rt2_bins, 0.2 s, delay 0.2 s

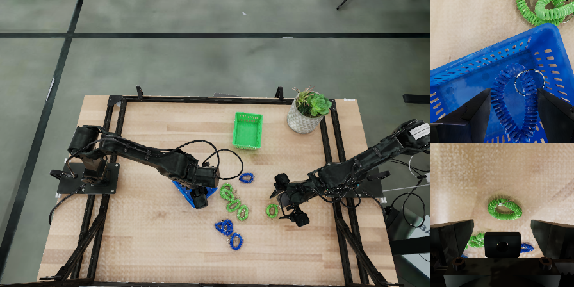R -102 -206 41, -20 52 -83, -93 -37 0, 73. L -36 77 68, 8 -22 -97, -95 -32 -1, 36. Camera -308 18 1030, 42 1 -91, 2 -100 0

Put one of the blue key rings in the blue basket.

0 127 129 127 128 128 128 25 128 128 125 128 128 128 254
